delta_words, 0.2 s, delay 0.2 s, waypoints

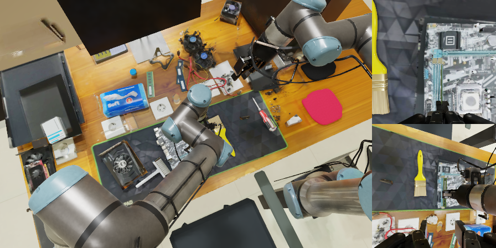R 183 789 446, -44 88 -21, -79 -48 -38, 45. L 24 1039 340, -7 100 -3, -90 -7 -42, 3. Camera 1082, 0 95 33, 100 0 0

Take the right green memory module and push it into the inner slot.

R away 1 tipleft 1 open 1 L right 2 down 2 near 1 tipright 2 close 3
